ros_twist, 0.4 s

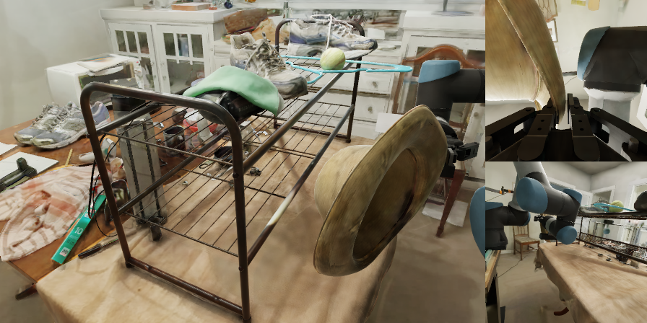R 252 -75 267, -14 97 22, -99 -16 6, 9. Camera 279 522 553, 47 -73 -50, -85 -52 -3

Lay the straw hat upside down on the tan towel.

twist: {linear: {x: -0.001, y: -0.023, z: -0.051}, angular: {x: 0.15, y: 0.69, z: 0.08}}
gripper: {position: 0.000}
